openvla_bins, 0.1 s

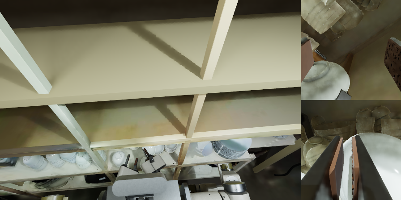R -44 369 1095, -53 -60 60, 85 -33 42, 7. L -132 436 1128, 19 -74 64, -75 -54 -40, 67. Camera 1289, -3 -66 -75

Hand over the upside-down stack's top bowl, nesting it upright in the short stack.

131 126 133 126 138 126 0 126 130 127 128 128 128 200
